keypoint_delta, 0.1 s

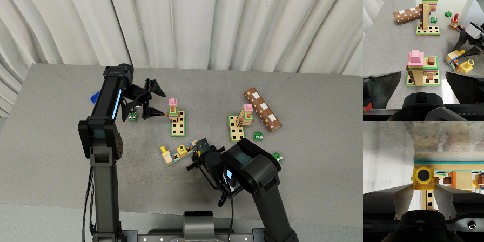R 48 891 299, -41 52 75, -88 0 -48, 31. L -90 755 435, 74 67 -2, -2 -1 -100, 83. Camera 936, -2 90 43, 100 2 0

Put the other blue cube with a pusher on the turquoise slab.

R500502499473500485527500515 L511509500501501496501500505
